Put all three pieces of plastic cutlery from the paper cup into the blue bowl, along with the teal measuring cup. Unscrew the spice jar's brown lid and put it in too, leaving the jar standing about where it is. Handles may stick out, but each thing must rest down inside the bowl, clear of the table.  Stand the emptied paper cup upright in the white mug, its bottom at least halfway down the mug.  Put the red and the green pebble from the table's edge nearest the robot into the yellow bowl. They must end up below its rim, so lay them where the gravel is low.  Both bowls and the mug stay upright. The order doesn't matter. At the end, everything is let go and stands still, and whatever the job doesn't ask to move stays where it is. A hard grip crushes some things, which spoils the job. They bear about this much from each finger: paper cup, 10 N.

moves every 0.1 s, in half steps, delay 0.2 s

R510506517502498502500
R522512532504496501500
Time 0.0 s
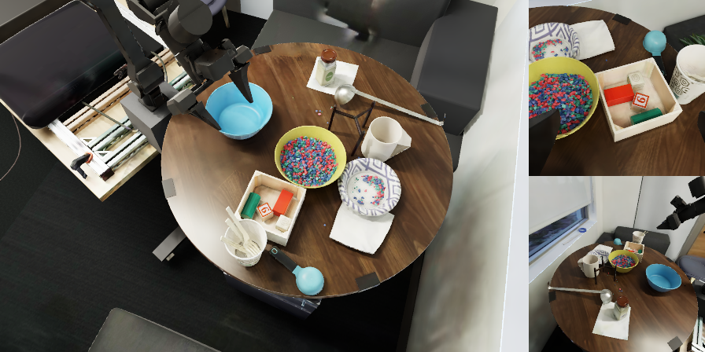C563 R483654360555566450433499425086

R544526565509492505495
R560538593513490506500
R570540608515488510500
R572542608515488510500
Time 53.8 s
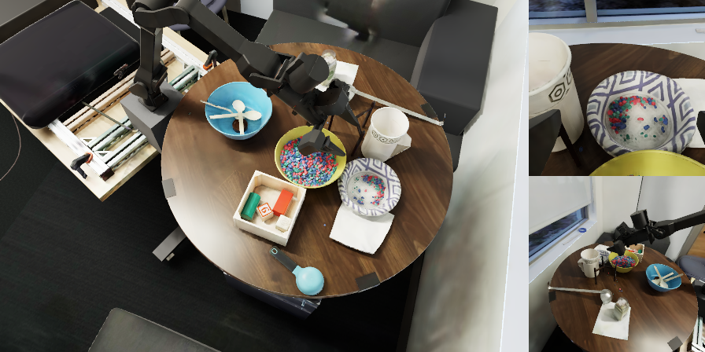C563 R545682361576553462455500410085

R448514377510530517496
R448512377512530515500
R452520377509524511500
R457530378507518509500
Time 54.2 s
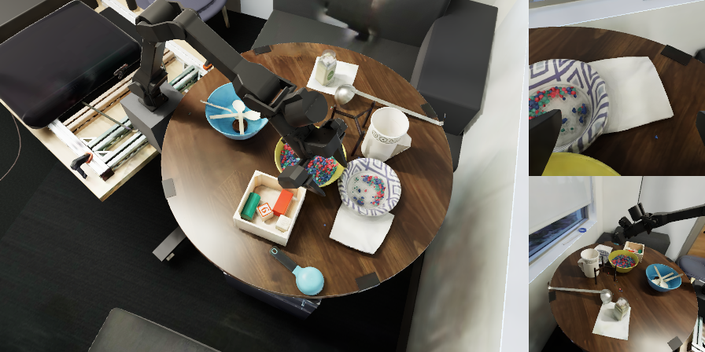C563 R534685336560564452438500422081

R463540380505510505500
R469544383502504504500
R473542397
R479538412
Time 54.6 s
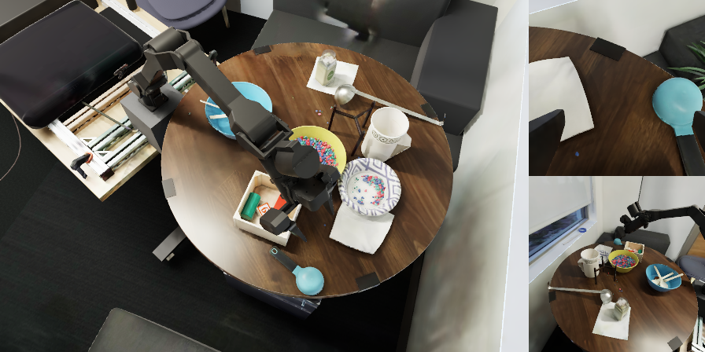C563 R525691312551569449429500430080

R487526441
R491518461
R498508484
R502502498
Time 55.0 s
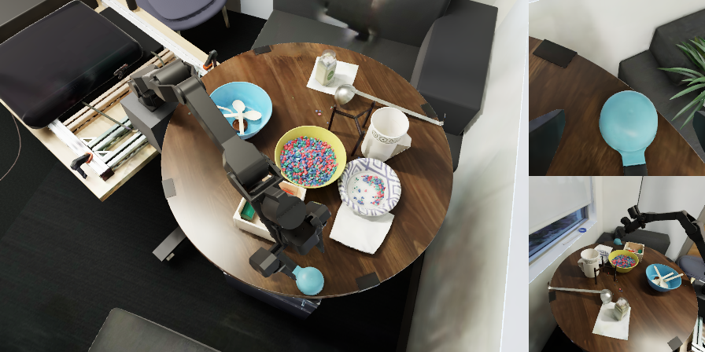C563 R521698296550570449428500430080

R500500502
hold
hold
hold
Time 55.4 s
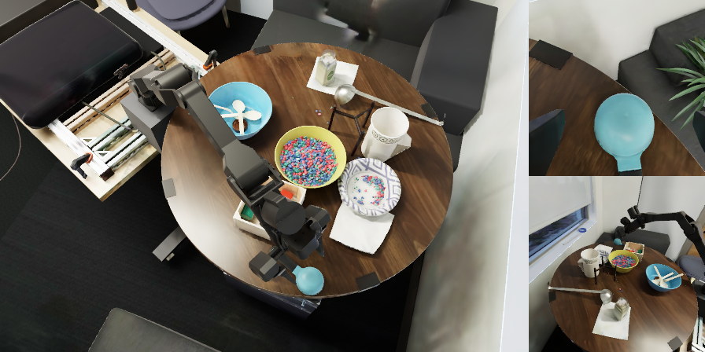C563 R521699295550570449429500430080

hold
R503514496
R511528491
R516544486
R518554484
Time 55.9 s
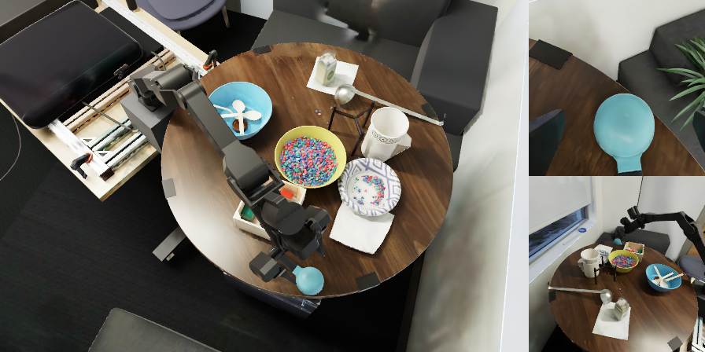C563 R521700294550570449429500430080

R515550488
R511540489
R509528493498500500500
R507522495
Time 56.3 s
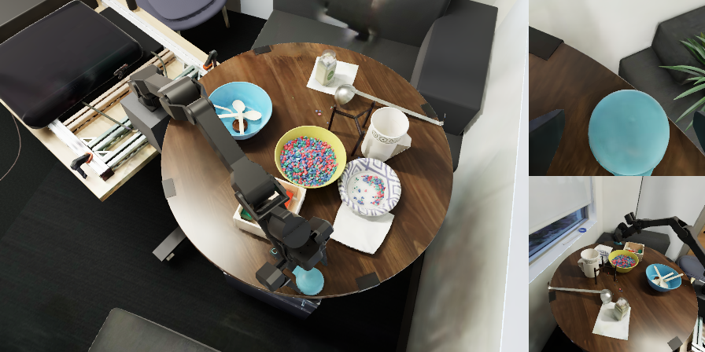C563 R524710292550570449429500430080

R504514498500500500495
R500506498500500500495
R500500500500500500492
R500500500500500500492
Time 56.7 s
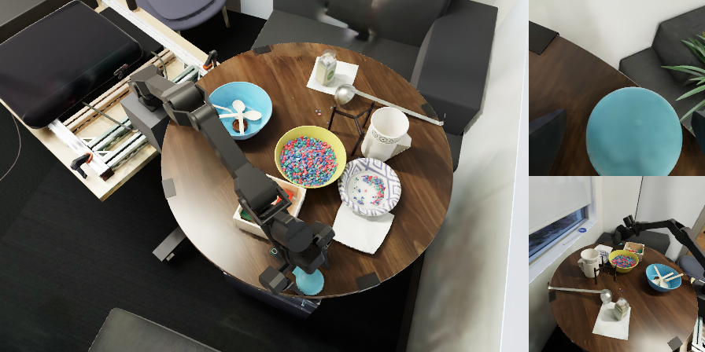C563 R525714291550570449429500430075

R502500500500500500492
R500498498500500500492
R500500500500500500492
R500502502500500500492
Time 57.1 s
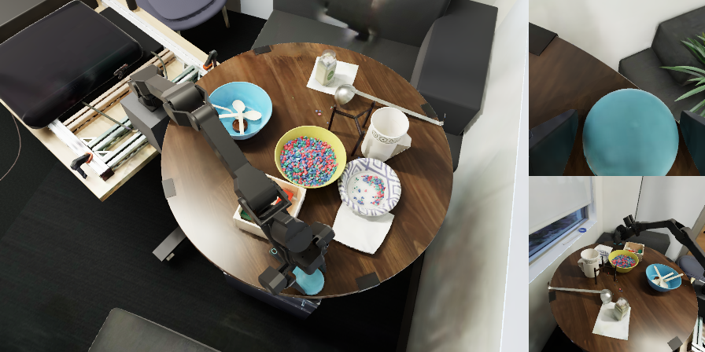C563 R525714291550570449429500430060

R498504500500500500492
R500502500500500500495
R500502502500500500492
R498500500500500500495
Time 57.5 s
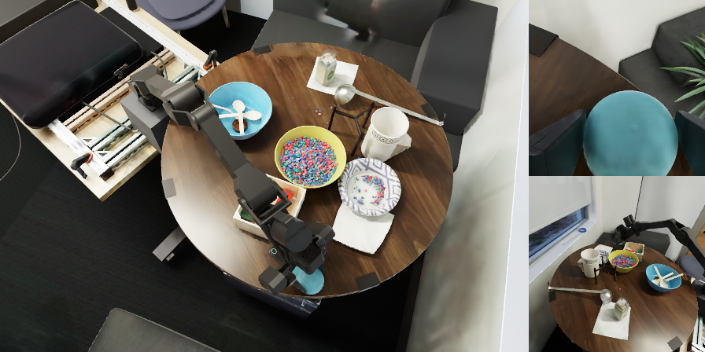C563 R526714291550569449429500430053

R500502500500500500495
R502500500500500500506
hold
hold
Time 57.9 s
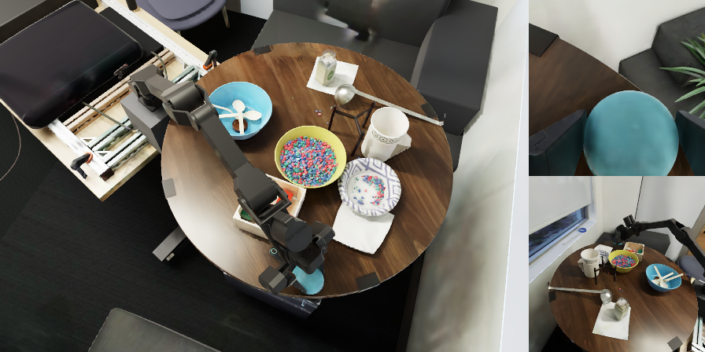C563 R526714291551569448429500430052

hold
R496482502
R495460505498500498500
R491426509495500495500
R492396513491498493500
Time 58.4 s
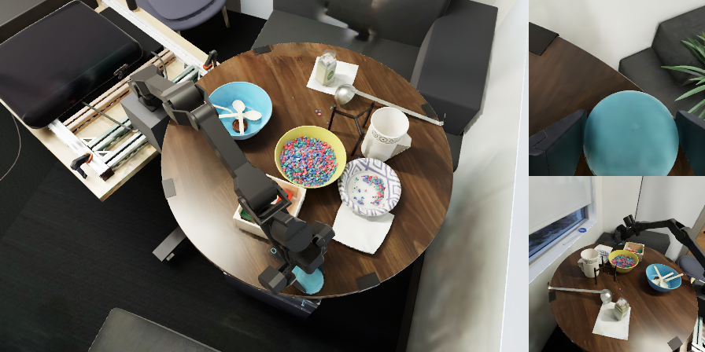C563 R525713292550570449429500430052

R483402538492494497500
R478418563494490501500
R465456595497484506500
R462482618497480510500
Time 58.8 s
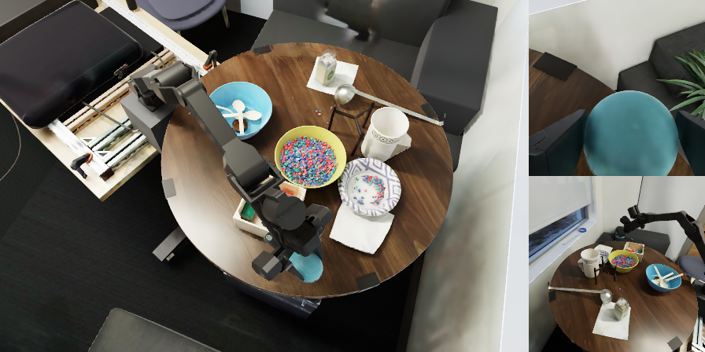C563 R522695296553566447430498428052

R460496630498476512500
R460496630498474512500
R458494630498472512500
R457494628496472513500
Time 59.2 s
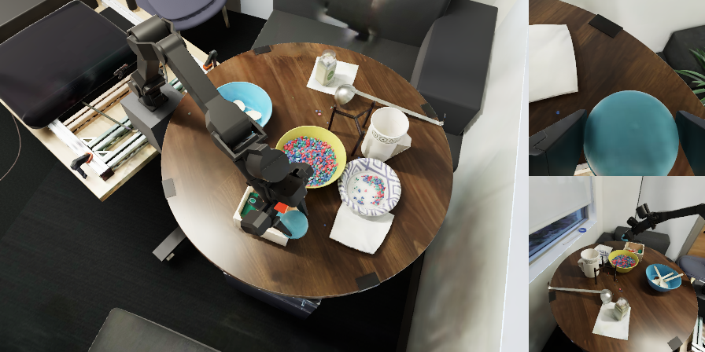C563 R515691320555570454442493419052

R458494630496470513500
R458496632496468513500
R458494630496466513500
R458496630496464513500
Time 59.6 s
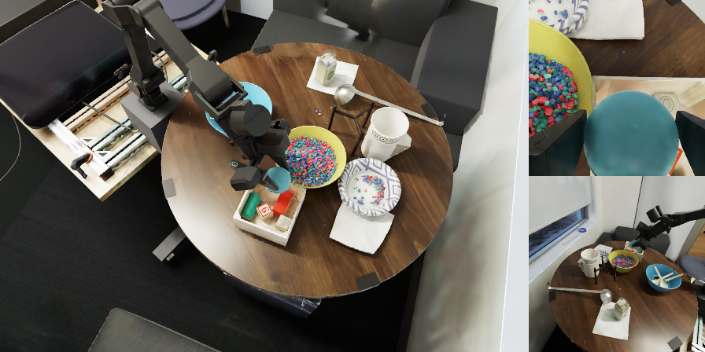C563 R506690346557574464461487409052

R458494630496462513500
R458496632496460513500
R456496632493456511500
R456496632493454511500
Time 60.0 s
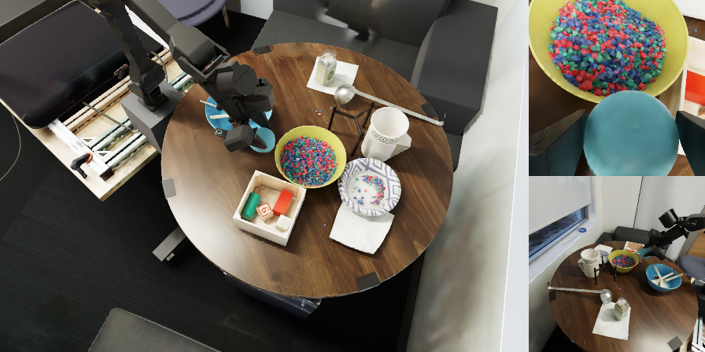C563 R498689372558578477486482403052

R459506622493452509500
R463516611493454509500
R477544571495470505500
R489566540498482502500
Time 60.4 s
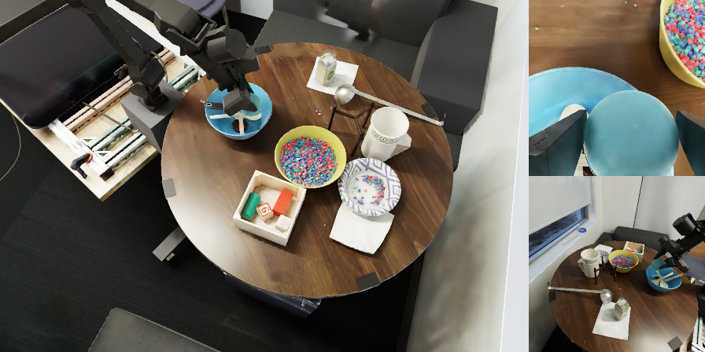C563 R489689397557582493520478404052

R498572512
R502562504
R504544500
R502530500
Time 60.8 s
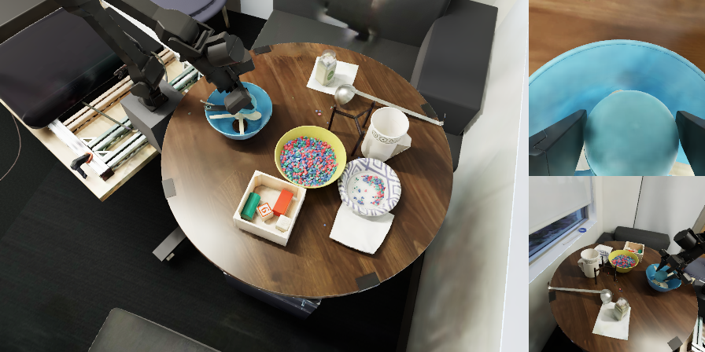C563 R487701405555583498531477408052

R502514500
hold
hold
hold
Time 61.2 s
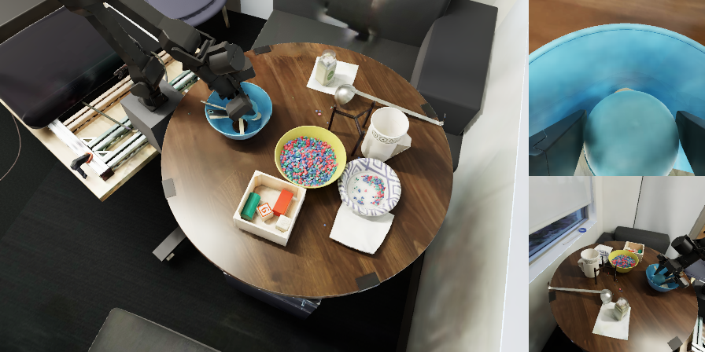C563 R488706405556583498531477408053

hold
R498500500500500500515
R498500500500500500515
R500498500500500500510
R502496500
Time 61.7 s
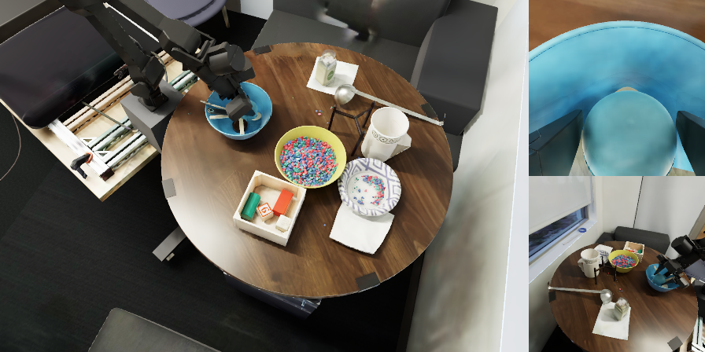C563 R487707405556583498531477408064

R504496500
hold
hold
hold
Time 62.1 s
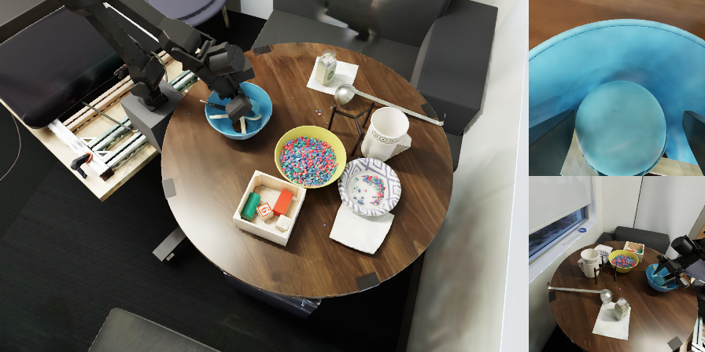C563 R487707405556583498531477408067

hold
R498480500
R494462501
R482436502500504502500
R470422504503508506500
R436444504508526517485
R406476506513542527485
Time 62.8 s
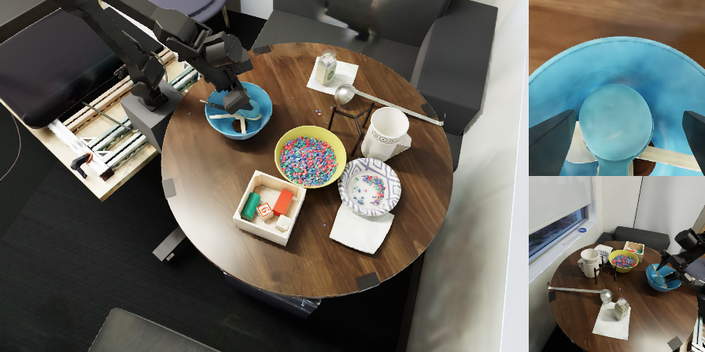C563 R485698405555583498530478407067

R384498506518554534479
R376502507523560537490
R378520507522558534477
R384538506520554532493
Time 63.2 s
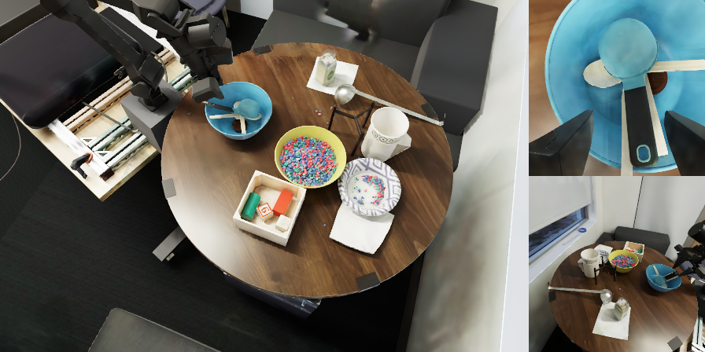C563 R466692406537593492504490401035

R414560505513532521492
R440574503505516511508
R466562500
R482540500500498502500
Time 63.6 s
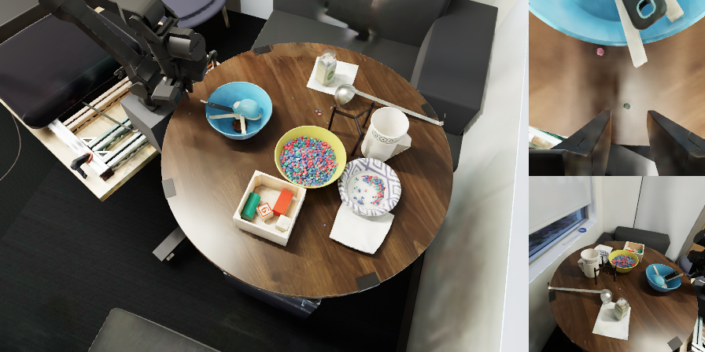C563 R447699408518598494474499403022

R496516500
R500506500
hold
hold
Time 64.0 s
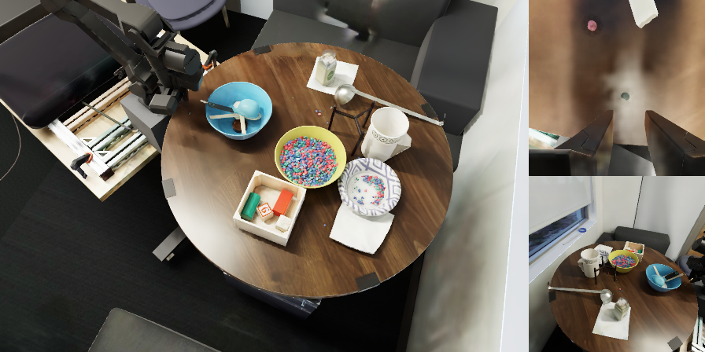C563 R442707408516598495475499403020

hold
hold
R500516502
R502532502
R504540500
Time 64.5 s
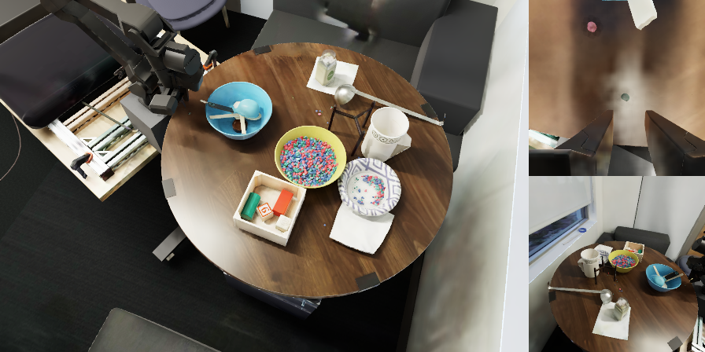C563 R442708408517598495475499403020

R506538499
R506530499
R504522500
R502514500
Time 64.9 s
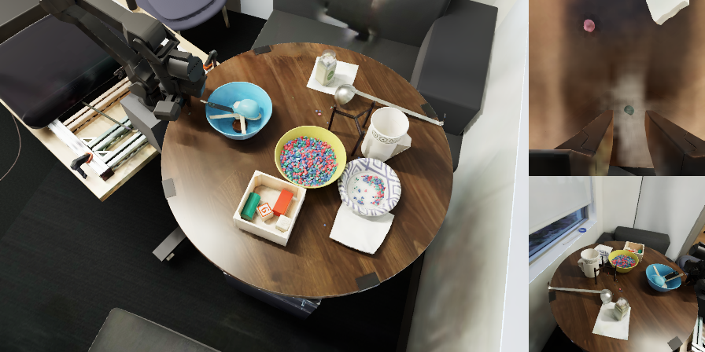C563 R444715408518598494475499403020

R502512500
R502506500500498500495
R502502498500498500495
R500500500500500500494
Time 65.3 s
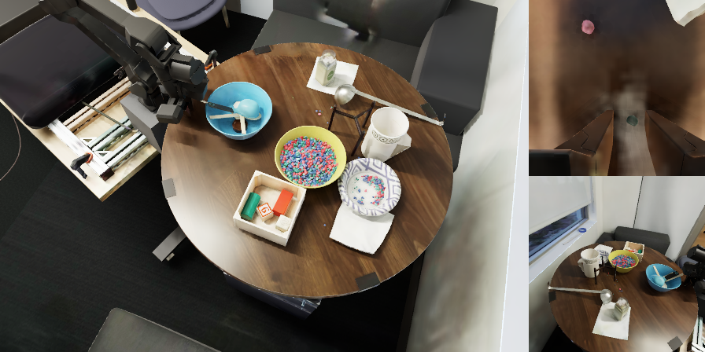C563 R444717408518598494475499403018

R500500500500500500495
R500500500500500500495
R500500500500500500496
hold
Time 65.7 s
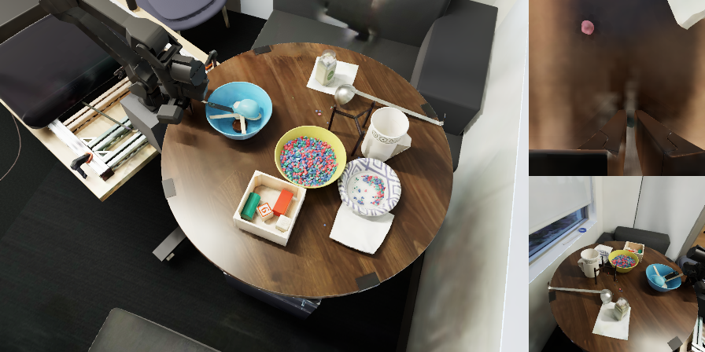C563 R444718408518598494476499403004

hold
hold
hold
R500500500500500500507
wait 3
R500480500500504500500
R502460498500508500500
R505416495500516500500
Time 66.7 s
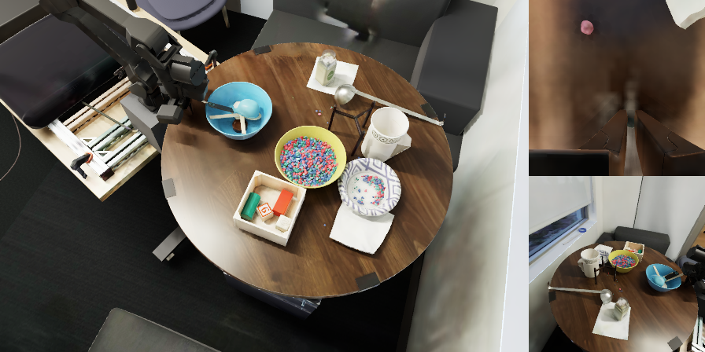C563 R444717408518598494476499403004

R505386495502520500500
R528388482500520496500
R543410474500520496500
R583448455497514492500
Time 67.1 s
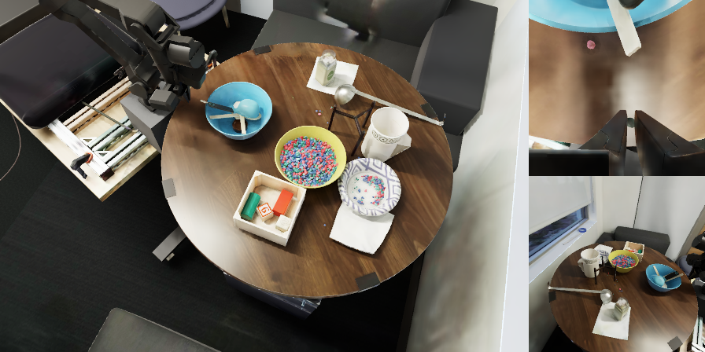C563 R446700407517598493465500406004

R607478440495510493500
R621494433495506491500
R623496432495506489500
R623498432495504489500
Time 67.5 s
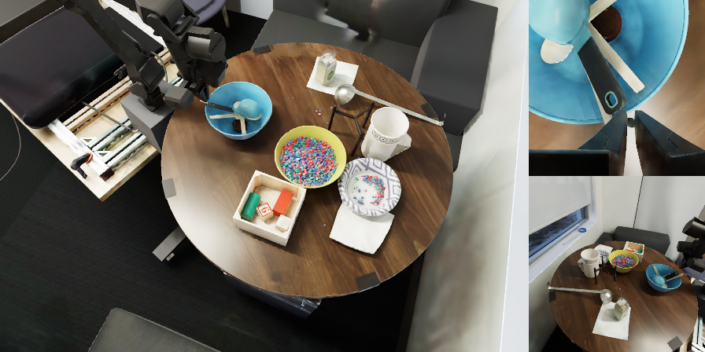C563 R462692397520598490457499410004

R623496432495502491500
R623496432495502491500
R623496432495502491500
R621496433495502489500
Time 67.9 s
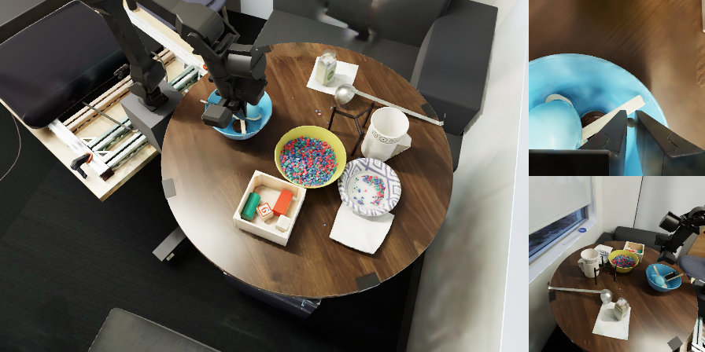C563 R487692384526596486455499411004

R621496433495502489500
R621498433495502491500
R621498435497502490500
R610520442500502496500
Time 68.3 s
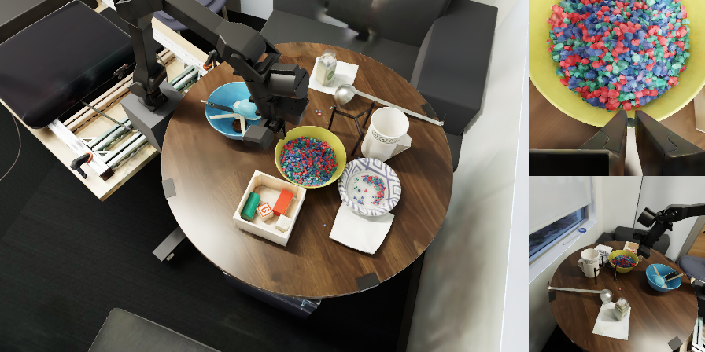C563 R511692370532593483454499411004

R596542448
R566556464503500506500
R541558477503500508500
R521544489
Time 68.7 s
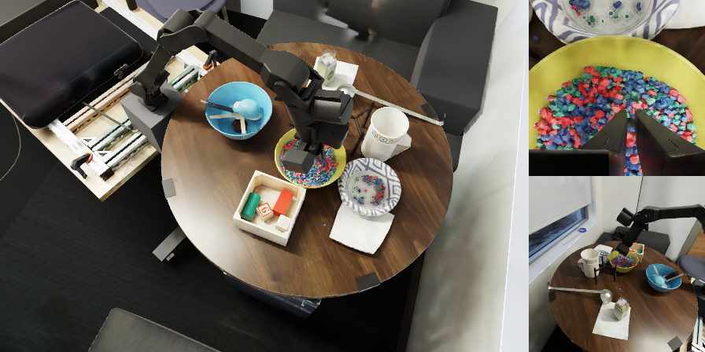C563 R532698359533593482453500412004

R509532495
R504514498
R500506498
hold
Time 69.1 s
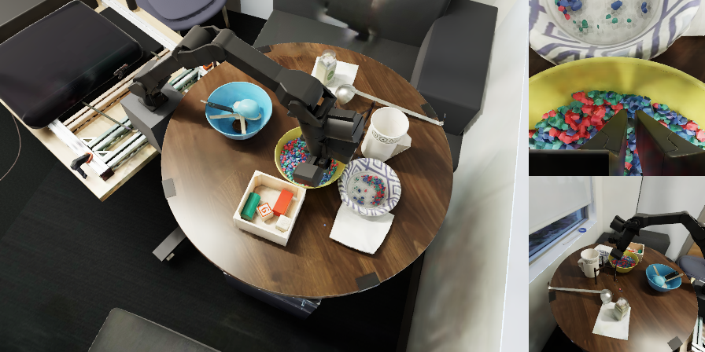C563 R536707357530594484453500412004

hold
hold
hold
hold
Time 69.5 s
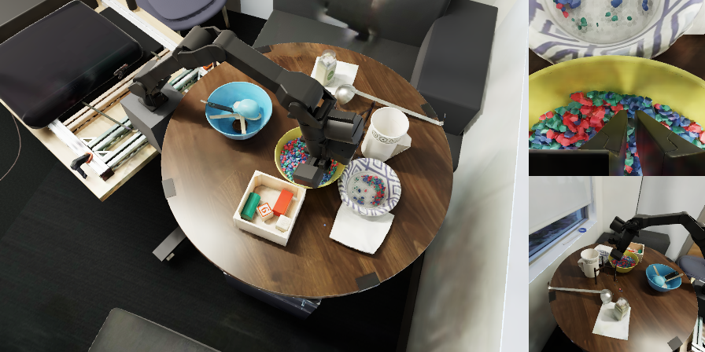C563 R536707357530594484453500412004

hold
R500498500500500500517
R500498500500500500517
R500498500500500500510
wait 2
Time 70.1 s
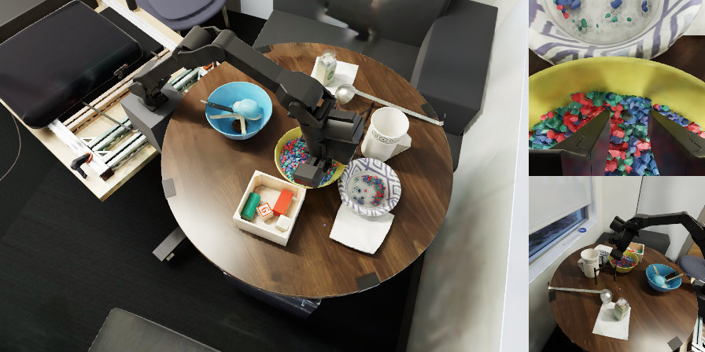C563 R536707357530594484453499412021

hold
hold
R492484503500500498500
R485468508498500496500
R463440523497500492500
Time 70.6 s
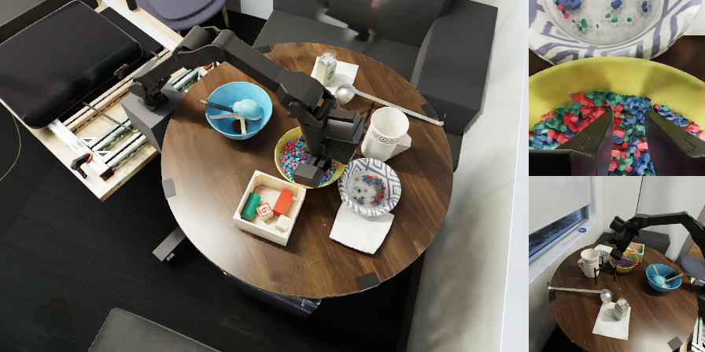C563 R536707357530594484453499412019

R444420535497502490500
R420438554497506492500
R403468566498508496500
R395494576500508500500
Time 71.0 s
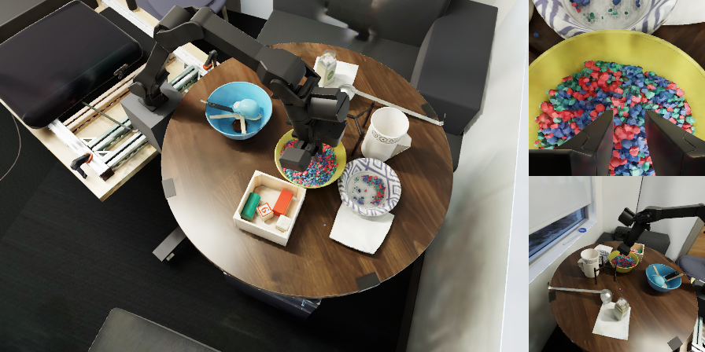C563 R527694362535592481452500412019

R393498576500508500500
R395498576500508498500
R395500576500508500500
R393500576502506500500
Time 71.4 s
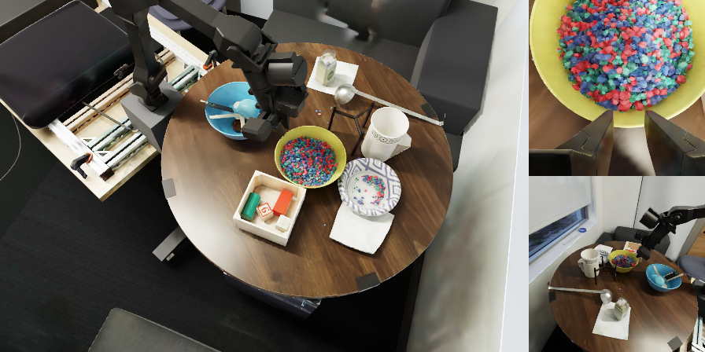C563 R506691377535591478448499415019

R393498578
R393498578
R393498576
R393500576500498500500
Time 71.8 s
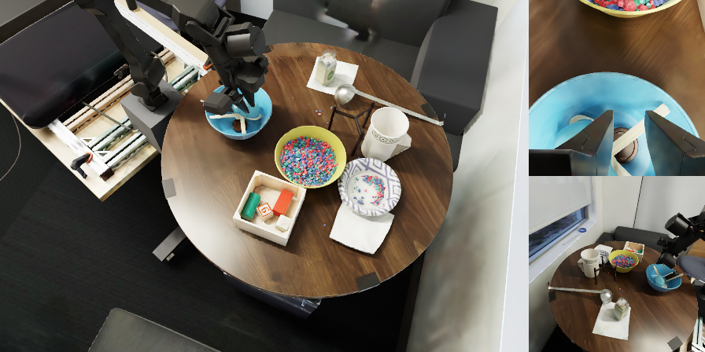C563 R485690392535591477445500417019

R393498578502494500500
R406508568500490500500
R418516557500486498500
R452544534497488494500
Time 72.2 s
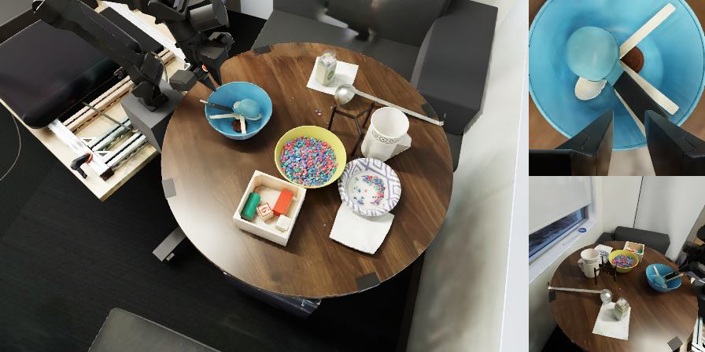C563 R464689408536591478448500415019

R478566515495492491500
R500578498495498489500
R509578493494500487500
R509558493495500491500
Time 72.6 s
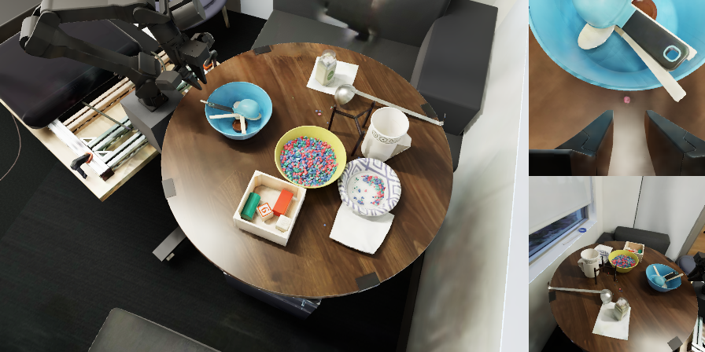C563 R456698414542588478454500411019

R507540495495500495500
R504516498
R502506500
hold
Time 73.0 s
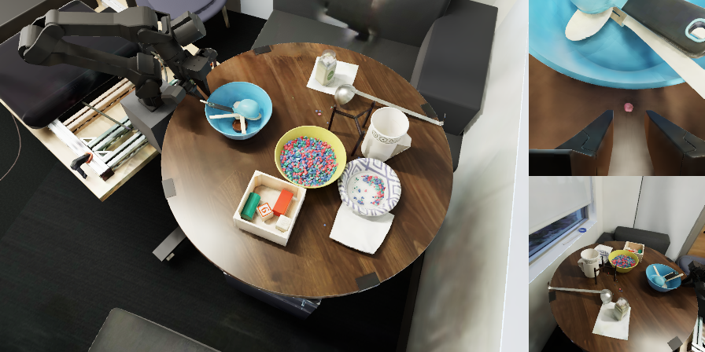C563 R457709412547585475453500412019

hold
R506512497
R511526493
R511532493
R511528495
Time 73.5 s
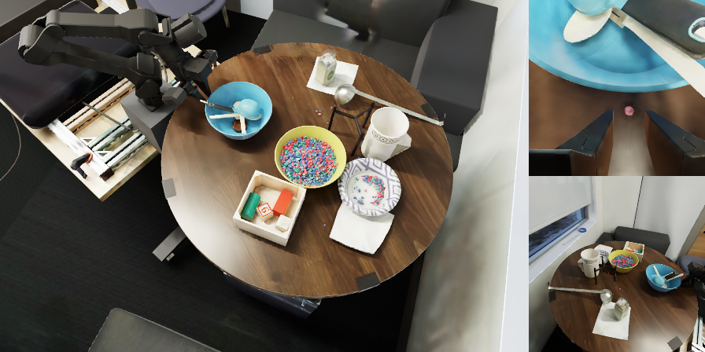C563 R458710412548584475453500412019

R508522497
R504520498
R502516498
R502514500
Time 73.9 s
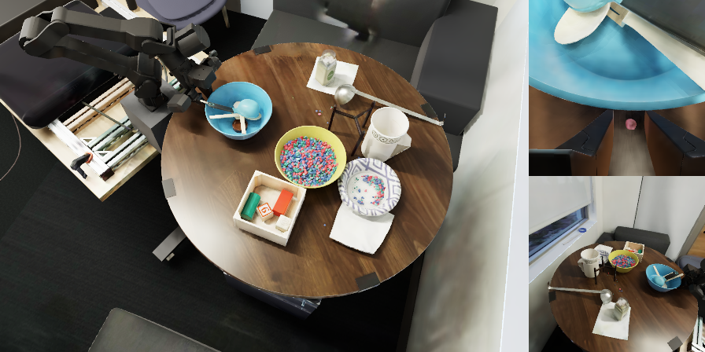C563 R460715411549584475453501412019

R502506500500500500495
R500502500502500500495
R500500500500500500494
R500502502500500500495
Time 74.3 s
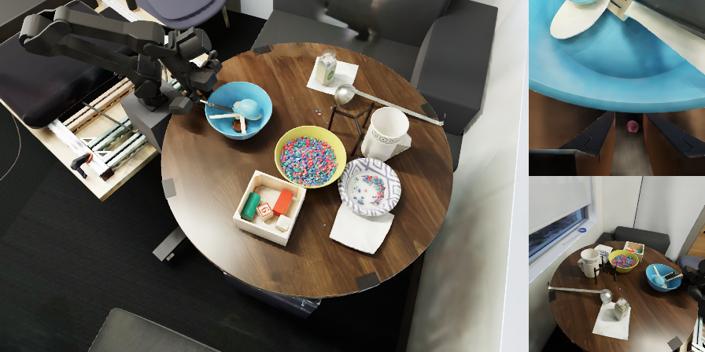C563 R461717411549584475453501412014

R500502502500500500495
R498502500500500500496
hold
hold
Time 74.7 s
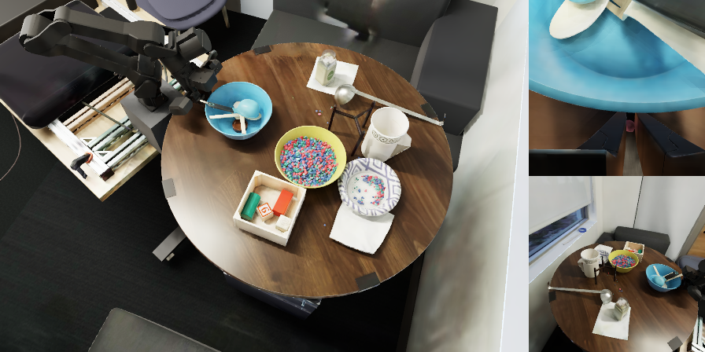C563 R461717411549584475453501412005

R498502500500500502507
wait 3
R498486500
R494472503
R487452506502502502500
R481438510502502504500
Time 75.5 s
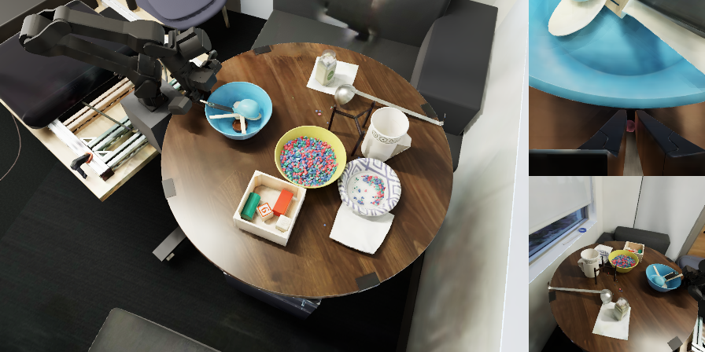C563 R460716411547585475453500412004

R485448508
R491466505
R496486500
R500494500
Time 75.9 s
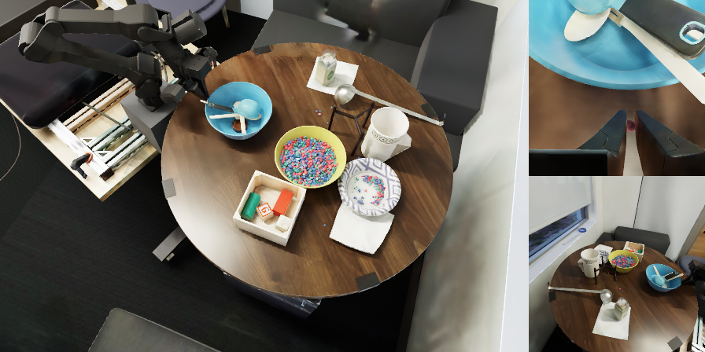C563 R457707412545586476452500412004

hold
hold
hold
hold
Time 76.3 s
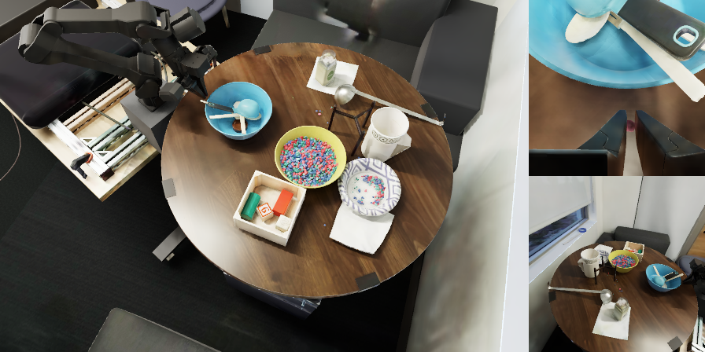C563 R456706412545586475452500412004

R498478500502500504500
R496456502505498505500
R498426500505500509500
R501410496508502513500
R535430471505510509500
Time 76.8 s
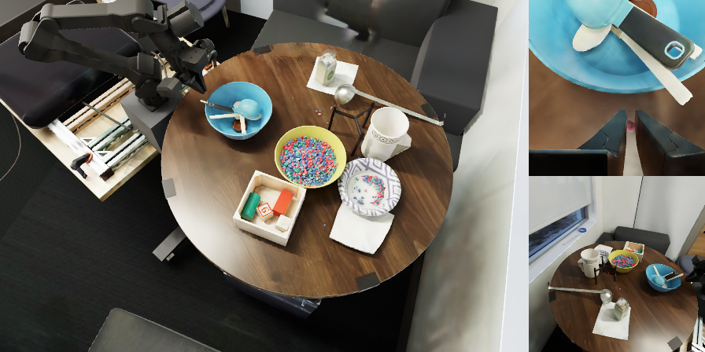C563 R456699413544587478452501412004

R566462449503514506500
R596490430500512502500
R611500420500510500500
R616504415
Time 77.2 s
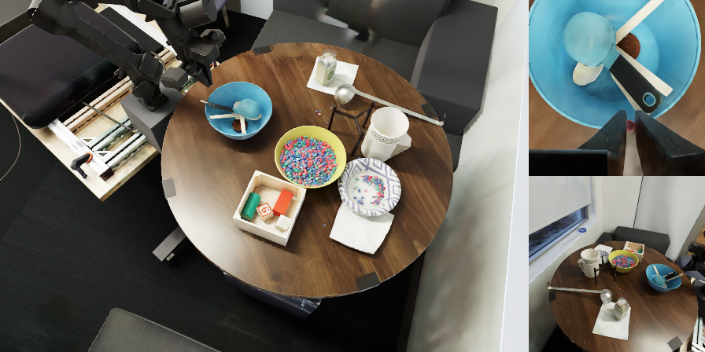C563 R464688406536591477446500416004

R614504415
R614504415498498500500
R617504417498494500500
R616504415500494500500
